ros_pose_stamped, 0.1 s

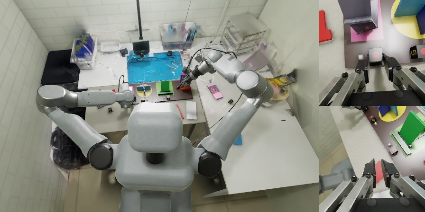R 505 -119 181, -17 60 -78, 87 -29 -41, 15. L 481 204 38, 45 7 -89, 16 -99 1, 24. Camera -187 -14 1140, 50 1 -87, 4 -100 1
right_pose: {position: {x: 0.5047, y: -0.1185, z: 0.1808}, orientation: {x: -0.796, y: -0.506, z: -0.095, w: 0.318}}
right_gripper: {position: 0.0153}
left_pose: {position: {x: 0.4812, y: 0.2035, z: 0.0378}, orientation: {x: -0.970, y: -0.077, z: -0.231, w: 0.015}}
left_gripper: {position: 0.0237}

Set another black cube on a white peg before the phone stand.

right_pose: {position: {x: 0.5047, y: -0.1188, z: 0.1806}, orientation: {x: -0.797, y: -0.506, z: -0.094, w: 0.317}}
right_gripper: {position: 0.0163}
left_pose: {position: {x: 0.4804, y: 0.2040, z: 0.0339}, orientation: {x: -0.970, y: -0.079, z: -0.228, w: 0.015}}
left_gripper: {position: 0.0000}
